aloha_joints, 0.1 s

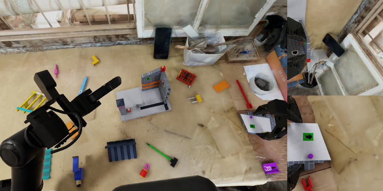R joints -44 -104 69 -107 -26 7 55, 300 -491 3, 6 25 -97, 97 -24 0, 84. L joints -9 33 4 -140 132 35 66, 436 89 234, 70 -59 -41, -7 -62 78, 30. Camera 164 16 718, 40 -3 -91, -7 -100 0
[-0.157, 0.569, 0.070, -2.448, 2.302, 0.603, 1.146, 0.32, -0.764, -1.813, 1.205, -1.863, -0.455, 0.115, 0.968, 0.88]

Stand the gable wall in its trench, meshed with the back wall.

[-0.136, 0.581, 0.105, -2.429, 2.301, 0.654, 1.082, 0.26, -0.772, -1.832, 1.190, -1.878, -0.465, 0.121, 0.987, 0.73]
